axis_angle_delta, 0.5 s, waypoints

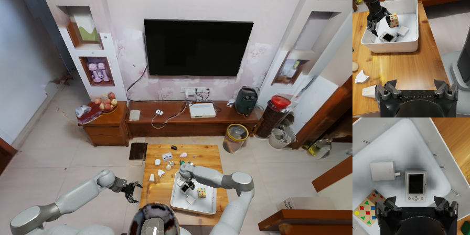R 455 -148 60, 9 -8 -99, 67 74 0, 86. L 325 174 189, 1 -58 -81, -99 11 -9, 87. Camera -66 -45 1394, 68 0 -74, 3 -100 2

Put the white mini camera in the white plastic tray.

right position: -1.2 -2.6 10.9; rotation: 0.59 -0.11 -0.80 10.3; gripper: 8.7
left position: 0.0 0.0 0.0; gripper: 8.7
